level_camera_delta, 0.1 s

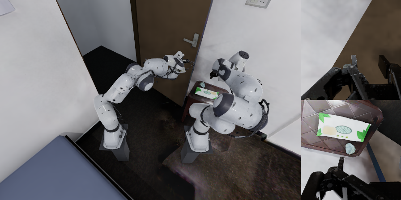R 534 824 871, -7 93 37, -99 -13 12, 87. L 343 867 1160, 68 49 55, -74 49 46, 40. Camera 1144, -1 78 62, 100 2 0

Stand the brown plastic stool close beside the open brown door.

R520520504498501504500 L495505491497501495507
